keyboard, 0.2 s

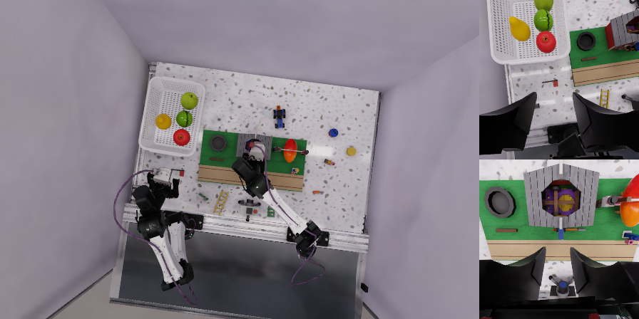R 45 1281 26, 3 85 52, 99 3 -10, 43. L -293 1191 -32, 19 66 73, 97 0 -24, 67. Camera 1429, -1 100 4, 100 1 0

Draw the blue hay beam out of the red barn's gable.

R> r1 x1 L> x1
